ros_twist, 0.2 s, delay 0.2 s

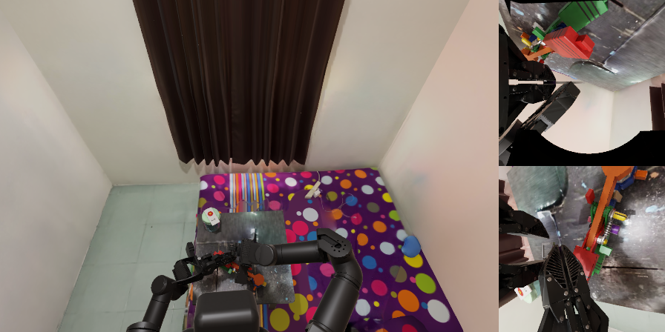R 451 -4 151, 44 23 -87, 4 96 27, 38. L 407 1 155, 42 -82 -39, 34 -26 90, 7. Camera -40 -46 1335, 65 -2 -76, 0 -100 2

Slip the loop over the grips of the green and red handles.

right_twist: {linear: {x: -0.052, y: -0.025, z: 0.096}, angular: {x: 0.00, y: 0.00, z: 0.00}}
right_gripper: {position: 0.039}
left_twist: {linear: {x: 0.006, y: 0.013, z: -0.001}, angular: {x: 0.03, y: -0.02, z: -0.02}}
left_gripper: {position: 0.000}
